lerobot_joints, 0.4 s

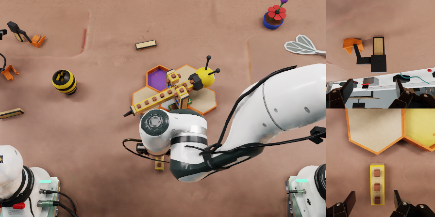R joints 58 23 21 -120 -13 142 90, 102 49 82, -1 0 -100, -3 -100 0, 69. L joints 14 21 14 -122 -91 136 -50, 623 720 139, 69 -36 -63, 47 88 1, 76. Camera -89 19 1042, 36 1 -93, 0 -100 -2
{"right_j1.pos": 58.4, "right_j2.pos": 23.3, "right_j3.pos": 20.5, "right_j4.pos": -119.7, "right_j5.pos": -12.9, "right_j6.pos": 141.9, "right_j7.pos": 90.2, "right_grip.pos": 79, "left_j1.pos": 13.9, "left_j2.pos": 20.5, "left_j3.pos": 13.8, "left_j4.pos": -122.3, "left_j5.pos": -90.8, "left_j6.pos": 136.0, "left_j7.pos": -50.2, "left_grip.pos": 87}

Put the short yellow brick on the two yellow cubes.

{"right_j1.pos": 58.4, "right_j2.pos": 23.2, "right_j3.pos": 20.5, "right_j4.pos": -119.9, "right_j5.pos": -12.9, "right_j6.pos": 142.1, "right_j7.pos": 90.2, "right_grip.pos": 79, "left_j1.pos": 15.0, "left_j2.pos": 21.7, "left_j3.pos": 12.6, "left_j4.pos": -121.4, "left_j5.pos": -91.2, "left_j6.pos": 136.6, "left_j7.pos": -50.7, "left_grip.pos": 86}
